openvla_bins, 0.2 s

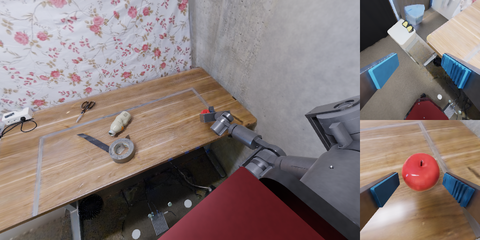R 171 -25 1045, -13 -4 99, 98 -14 13, 74. L -664 425 518, -61 41 68, 24 -72 65, 73. Base. Head -38 48. Camera 827, 0 -67 -74

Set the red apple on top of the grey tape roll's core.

127 128 131 127 128 128 255 128 128 128 128 128 128 255 128 128 128 128 128
